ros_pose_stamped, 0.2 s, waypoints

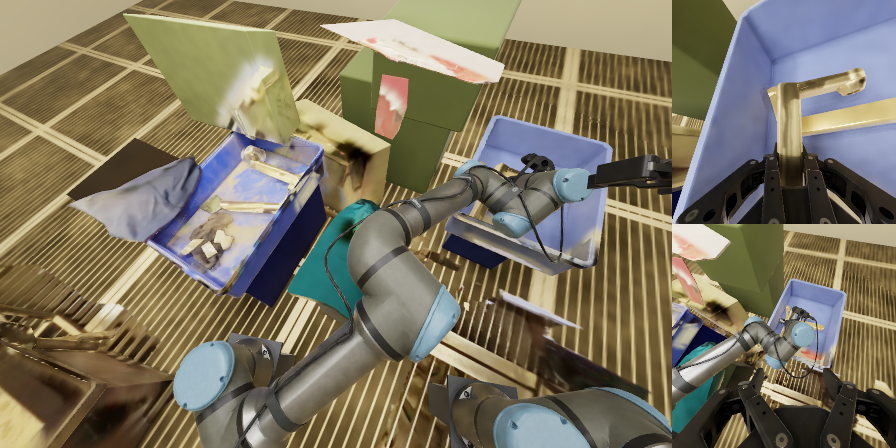R 376 -367 437, 49 -1 -87, -1 -100 0, 87. L 659 -376 57, 58 11 -81, -32 -88 -36, 30. Camera 78 2 767, 47 16 -87, 17 -98 -9
right_pose: {position: {x: 0.3762, y: -0.3668, z: 0.4367}, orientation: {x: 0.967, y: -0.005, z: 0.253, w: 0.002}}
right_gripper: {position: 0.0874}
left_pose: {position: {x: 0.6595, y: -0.3758, z: 0.0573}, orientation: {x: -0.926, y: 0.214, z: -0.285, w: 0.126}}
left_gripper: {position: 0.0295}

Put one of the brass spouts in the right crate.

left_pose: {position: {x: 0.6594, y: -0.3749, z: 0.0435}, orientation: {x: -0.926, y: 0.215, z: -0.283, w: 0.127}}
left_gripper: {position: 0.0000}
